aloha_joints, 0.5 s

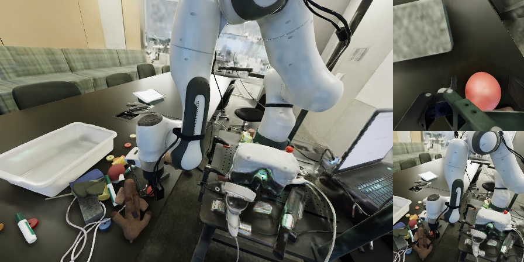R joints 31 42 -1 -134 -10 176 -12, 395 237 19, -1 -1 -100, -78 63 0, 64. Camera 193 562 563, 17 -84 -52, -95 -28 15
[0.538, 0.729, -0.017, -2.346, -0.177, 3.071, -0.208, 0.76]

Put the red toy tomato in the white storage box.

[0.536, 0.736, -0.016, -2.334, -0.177, 3.067, -0.209, 0.12]
